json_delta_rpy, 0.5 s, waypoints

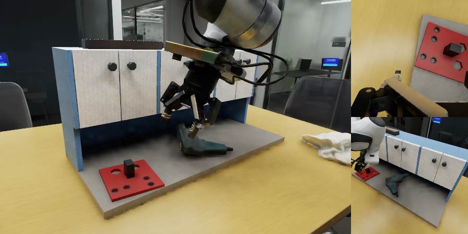R 483 302 162, -5 51 -86, 94 33 13, 87. Camera 43 545 360, 83 -46 -31, -47 -88 3

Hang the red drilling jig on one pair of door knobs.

{"arm": {"position": {"x": 56.9, "y": 74.3, "z": -44.5}, "rotation": {"roll": 3.0, "pitch": 9.2, "yaw": -17.1}}}
